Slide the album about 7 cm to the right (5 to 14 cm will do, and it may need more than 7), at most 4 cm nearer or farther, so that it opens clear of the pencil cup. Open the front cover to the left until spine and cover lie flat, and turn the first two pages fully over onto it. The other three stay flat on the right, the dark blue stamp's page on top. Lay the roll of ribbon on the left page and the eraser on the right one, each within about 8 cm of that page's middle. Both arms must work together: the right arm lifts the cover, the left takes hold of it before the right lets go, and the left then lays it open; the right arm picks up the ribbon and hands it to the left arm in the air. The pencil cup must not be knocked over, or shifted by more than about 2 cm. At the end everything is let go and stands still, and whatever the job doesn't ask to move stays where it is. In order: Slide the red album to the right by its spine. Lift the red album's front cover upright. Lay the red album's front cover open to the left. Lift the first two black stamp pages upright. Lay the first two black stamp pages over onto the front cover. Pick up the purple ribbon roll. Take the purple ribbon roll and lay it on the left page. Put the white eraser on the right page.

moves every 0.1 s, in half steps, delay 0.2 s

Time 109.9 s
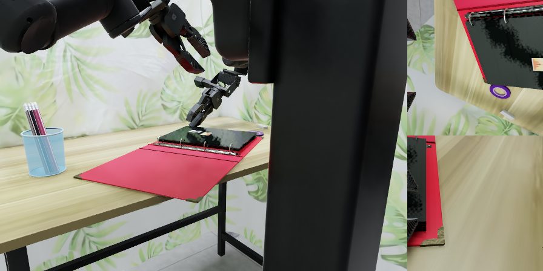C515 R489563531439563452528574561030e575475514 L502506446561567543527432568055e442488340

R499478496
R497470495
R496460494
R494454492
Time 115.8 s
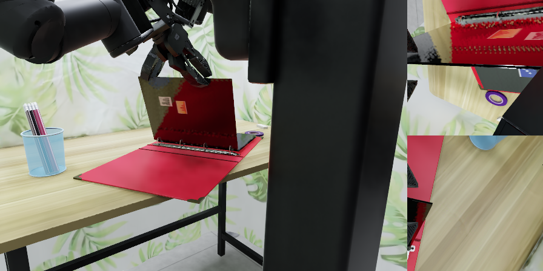C515 R461517467453588502520508598039e553462519 L504516449561566543527431567031e444490340

hold
hold
R497474491 L487510475499494504492
R492448480 L476520450499488508492
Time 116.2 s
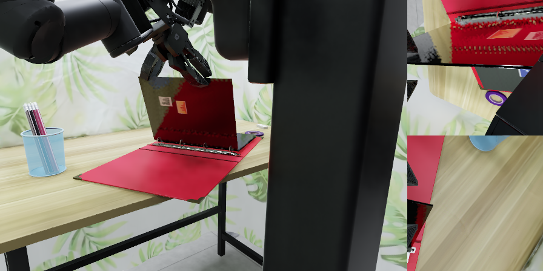C515 R461517466453588501520509598041e552461519 L504516449561566543527431567031e444489339

R488456486 L485518455498492508494
R496470494504496501515e485456508 L489524455503496503495
R507474498505496497515e486444510 L480532452514494502500e548428423
R506470502508496496511 L475546440509494505500e566434425
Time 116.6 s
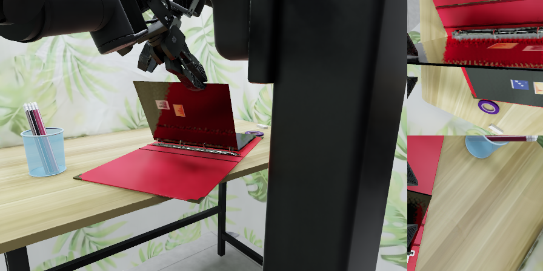C515 R460510464453588501520509598041e550459519 L501519443556569546526432569024e444481331

R518490514511492491533 L477550442508494501500
R530508524515488486530 L478552445513496498500
R534514532515490486522e502446507 L477554448513496498500
R537514535515490486508e504438508 L477556453511498497500
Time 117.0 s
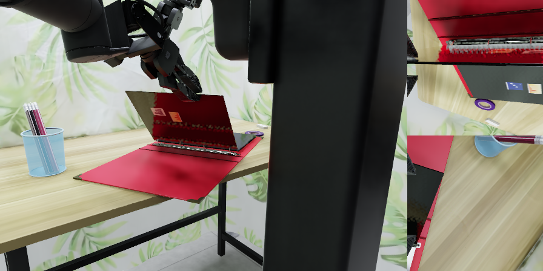C515 R464507465458591504514503599070e548449520 L497526433554562557525423559021e456468317

R542514541519488485500 L479560455509500497500
R540516534518488485500 L481558460508500496500
R545520536518488485500 L483558467507500498500
R552522542518486483500e506450502 L485560470509500499500
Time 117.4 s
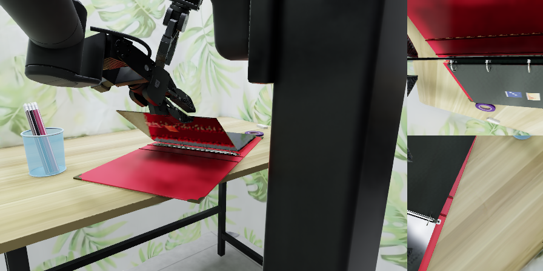C515 R472510471467594511506490599085e548440521 L493537424556554563523417551021e465466314

R546518534515488486500e504446499 L488548477509500499500
R545516537516488490500 L490540484506500500500
R555524539516486490500 L494538487506500500500
R557528537514486490500 L494540487506500502500
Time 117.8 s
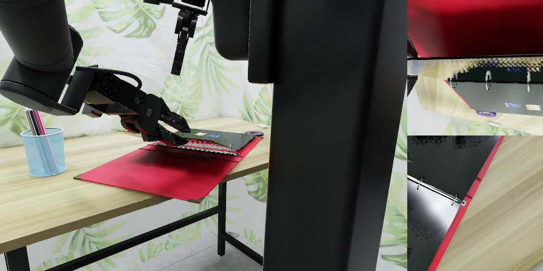C515 R481514478476595519495479598085e549433522 L490547418557550566522414546021e467468314

R554530534511484493500e535488507 L495534490506500502500
R554534534508484496500e548492509 L496530492
R557534537507484498500 L496530494504500501500
R539522523503490499500 L497518497
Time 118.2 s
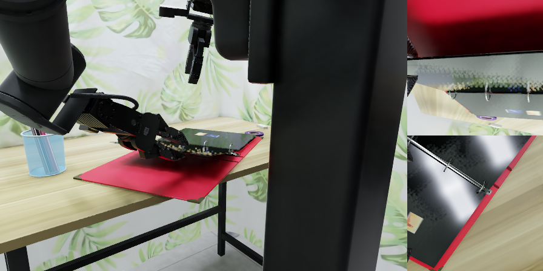C515 R492520485478594525483471594085e555432523 L489554416557547568523412542021e468470315

R538528520497490495500 L499516497504500499500
R541536530497484495500 L499520497
R549544537496484492500 L497526495504500501500e508518507
R534528519497492495500 L499516497e509512505
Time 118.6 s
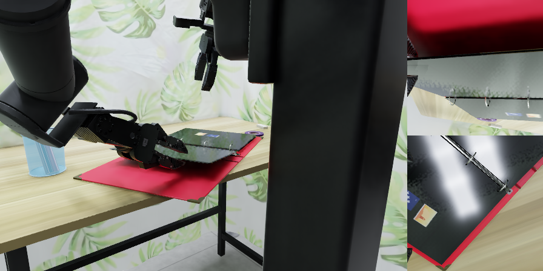C515 R500526491477594524473470592085e565434524 L489559415557545569523411539021e468472316

R532524523498492493500 L496508492
R541534530496484486500 L492504487
R548540539497484484500 L490506480502500501500
R548538539499486483500 L488498477
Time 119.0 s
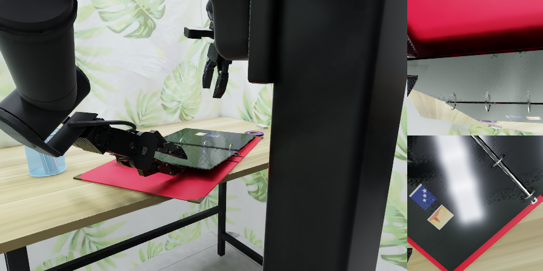C515 R508533496480596519462474589085e574438525 L488561414557544570524410537021e468473317

R555536537500486481500 L489488475
R552534534500486481500 L490484478
R555532530500486479500e506484500 L493462483501502503500
R560532528501486477500e496476501 L495442488
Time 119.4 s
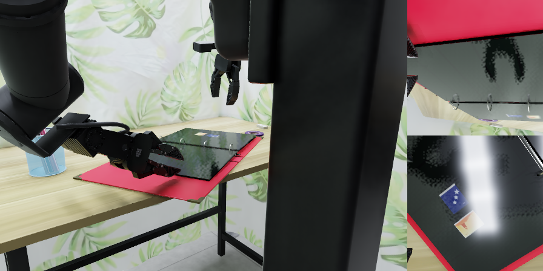C515 R518540504490598517450481584085e579440524 L486560410557543570524410537021e468470315

R557526531505486478500 L495438488501502503500
R558526529505486478500 L499468489
R560526528505486478500 L500492494
R557522527504488480500
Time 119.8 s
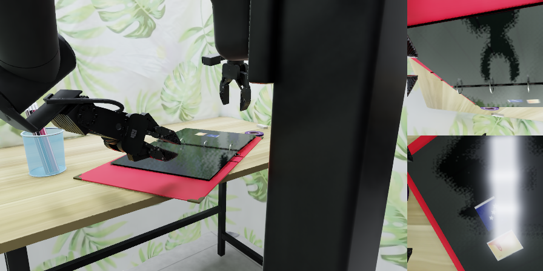C515 R529546510504598518439488579085e580437524 L485550408557543570525410535021e468463312

R537514516502492486500e479474501
R529512514504494489500e474474502
R529510522506494489500
R528510517503494490500
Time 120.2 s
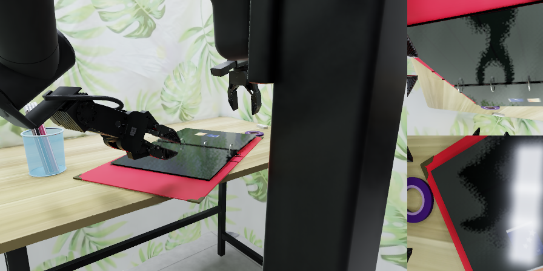C515 R539551514514597520433494574085e577434524 L485550408557543570525410535021e468462312

R523508514502496492500
R517506512502496494500
R513506511502496494500e477482499
R512504508e473482500
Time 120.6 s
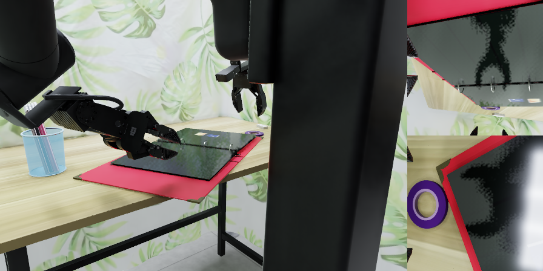C515 R544552517519596522430497571085e575432524 L485550408557543570525410535021e468462312

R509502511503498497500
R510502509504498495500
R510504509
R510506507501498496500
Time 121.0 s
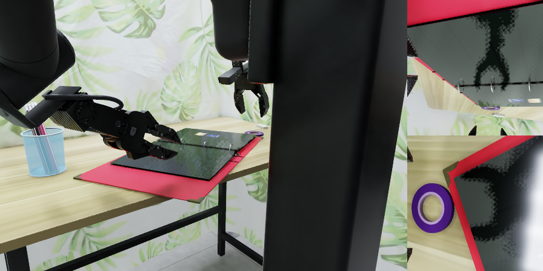C515 R547553518521595524429499570085e572429524 L485550408557543570525410535021e468462312

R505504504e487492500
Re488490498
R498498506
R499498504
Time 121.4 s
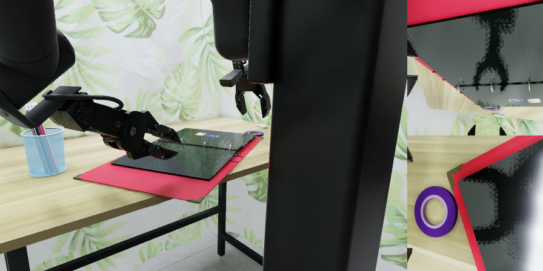C515 R548554518523594524428500569085e570429524 L485550408557543570525410535021e468462312

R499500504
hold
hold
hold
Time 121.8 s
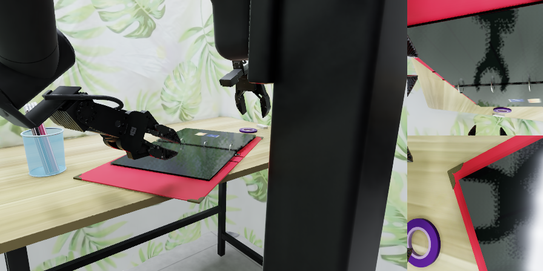C515 R548554519523594525428500569085e570429524 L485550408557543570525410535021e468462312

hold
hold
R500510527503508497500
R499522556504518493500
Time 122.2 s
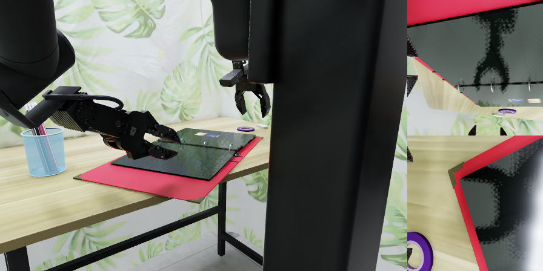C515 R548554519523594525428500569085e569429524 L485550408557543570525410535021e468462312

R498522552504516493500
R497524554506516494500
R499528556505520491500
R499524550505518491500
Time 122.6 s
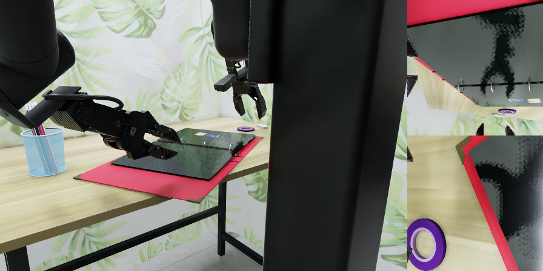C515 R548557528529592525435500576085e566431524 L485550408557543570525410535021e468462312

R499526544506514494500
R500530540504514495500
R501526530502512494500
R501526517501506496500
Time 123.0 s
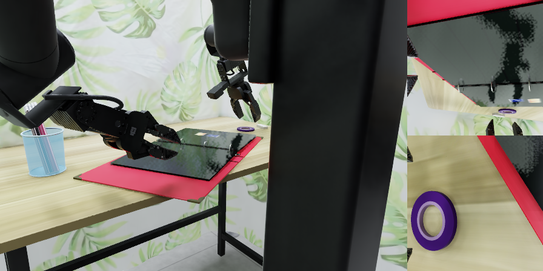C515 R547562539537589525445500583085e560435524 L485550408557543570525410535021e468462312

R501532503
R501530496
R501520496
R499516497
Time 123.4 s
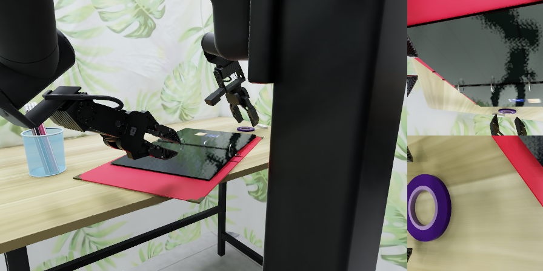C515 R548568543540588524448500585085e557440524 L485550408557543570525410535021e468462312

R499516497
R499516497
R501514498
R501510498
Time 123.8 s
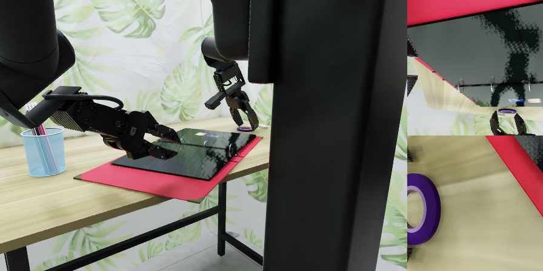C515 R548571542540588524448500585085e556442523 L485550408557543570525410535021e468462312

R499504497500500500491
R497500495500500500491
R496498492500500500484
R499498491497500501488
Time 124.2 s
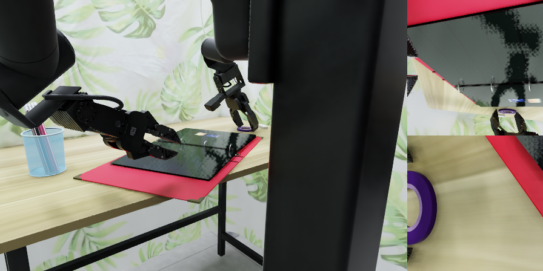C515 R547571543540588525448500585082e556443523 L485550408557543570525410535021e468462312

R498500493497500501484
R500502494498500499488
R502504492498500499492
R502504492498500499493
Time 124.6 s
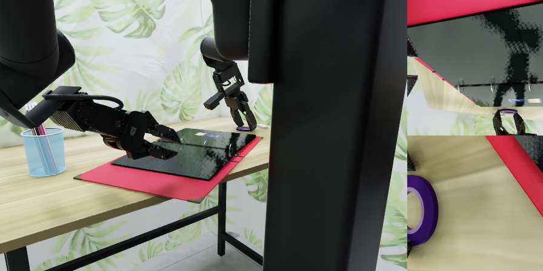C515 R547570543540588525448499585069e556443523 L485550408557543570525410535021e468462312

R502504492498500499493
R502504492498500499493
R502504492
R502504492
R502504492
R502504492
R502504492
R502504492
R502504492
R502504492
R502504492
R502504492
R502504492
R502504492
R502504492
R501474490 L497490516502498501532
R501444490 L493478529504498501532
R499446497 L493478529506498502525
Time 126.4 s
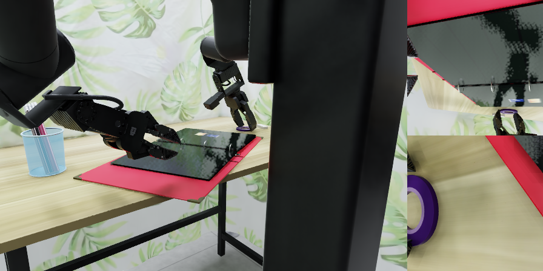C515 R547570543540588525448499585068e555443523 L485550408557543570525410535021e468462312

R485458482493502508490 L490478530506496500540
R473458460484502512490 L490474539506494500533
R476468471489500509504 L491482529504496501524
R470476469488500511500 L492484525504498501513
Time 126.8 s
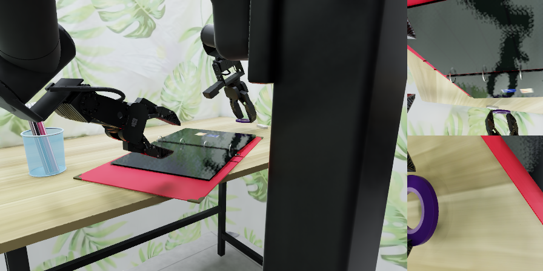C515 R545560539537590521448502586068e559434524 L484545413555541573524409533067e468463312

R463480450481502515490 L491482529506498500506
R455476450480502517490e541486503 L490478532506496500500
R455476450480502517504e542492501 L492480531504496499506
R455478445479502519500 L491478533506496500505
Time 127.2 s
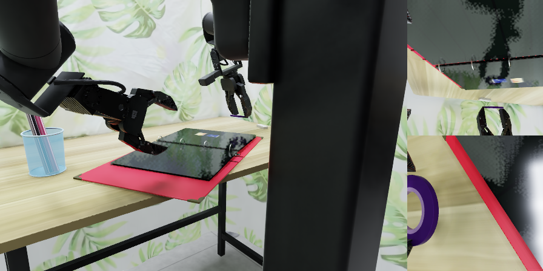C515 R538555531530595510448507585068e564428524 L483542419553539575524408531087e468465313

R454478447480500517490 L491480533506498502500
R453476449480502517490 L493480534506496500500
R452476447479502519504 L493480534506496500500
R455476450480502517500 L491482533506496500500
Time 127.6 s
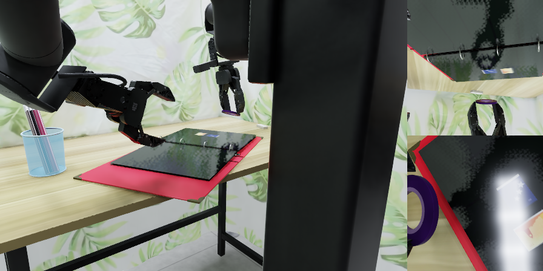C515 R529551520518598496448513584068e570427524 L481538425552537577523407529092e468467313

R456476448480502517490 L491480535506496500500
R451476449478502516490e529516501 L493480535506496500500
R455478450479502514504e527520500 L493482534506498500500
R453480451480502517500 L491484535506496500500
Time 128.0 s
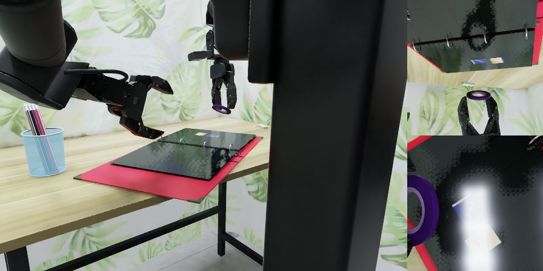C515 R519546510506598481446519582068e575426524 L480534431550534580523406526092e468469315

R451478449477502518490 L490486537506496500500e506528513
R454480454478502516490 L493486535504496499500e508528513
R453482457480502517504 L490486537506496500500
R449482456479502519500 L490484537506496500500
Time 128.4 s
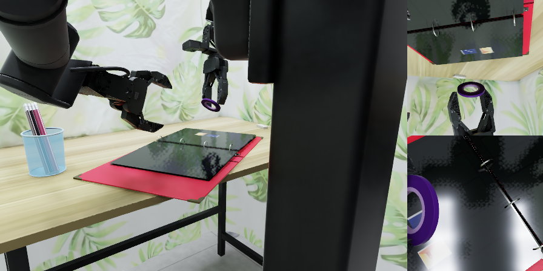C515 R509542500495594467444525579068e578430524 L478532437548532582522405524092e468474317

R454484460481502515490 L491486535506496500500
R453484462478502516490e508534501 L492490537506496500500
R444482459477502520504e508542501 L491492541506494500500
R457490469482504515500 L491492535506494500500
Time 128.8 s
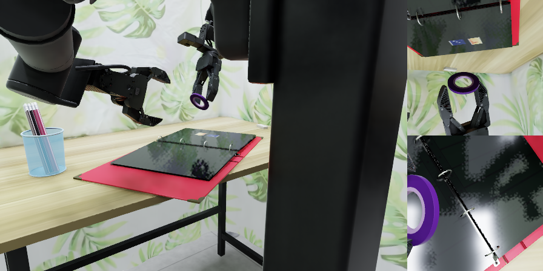C515 R499538492483587454441529576068e579433524 L477529444546529584522405521092e467478319

R456490467479502519490 L490492539507494498500
R445486463474502523490 L487492546509494499500
R467496479483504513504 L491492533506496500500
R472498483482504515500 L491498535504496499500
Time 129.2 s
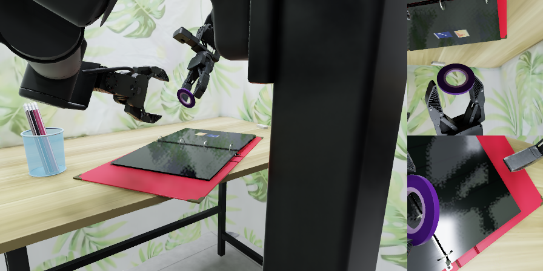C515 R488535485471576442437531572068e580439524 L475528451542525587520404518092e468483323

R459492476477504524490 L489500547506494500500
R468500481474508527490 L489498555510494501500
R476502484474508527504e523564486 L489498555511494499500
R490508491477508524500 L488500551509494499500
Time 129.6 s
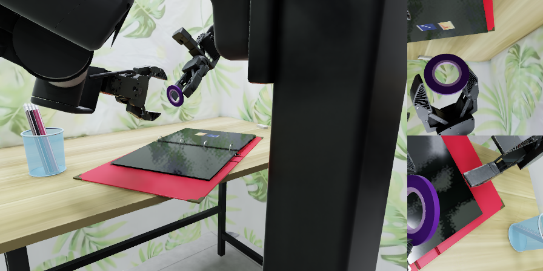C515 R479532480459561433434531569068e580447523 L473528459539522589520403515092e468489327

R498506493481508521490 L488502542506494500500
R503508497484508516490 L491502535506496500500
R503506499491506508504 L495500522
R504504499494504506500 L496498518
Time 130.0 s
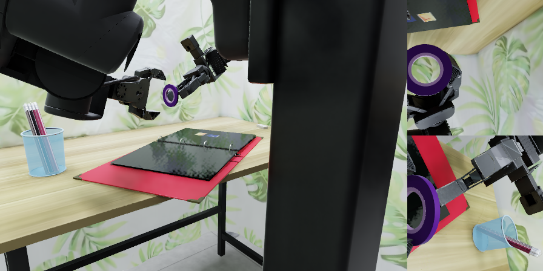C515 R476532478446542427432529567068e584456521 L471528468536517592520402510092e469495333

R501500503493504508490 L496500518503498499500
R506504502493504508490 L496500520e510514516
R504504501494504506504 L497500516503498499500
R504502501494504506500 L495500515
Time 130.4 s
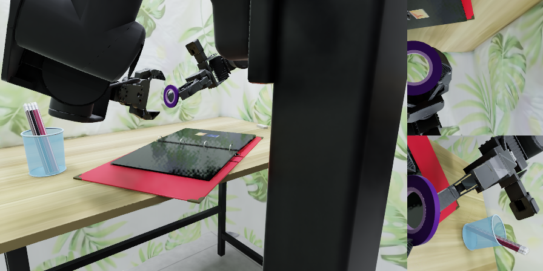C515 R476533478442536427432528568068e585460520 L470528471535515592519402509092e469497336

R504502501494504506490 L496500513504498501500
R504502499494502506490 L496500513
R504502499496502505504 L498500512
L497500510
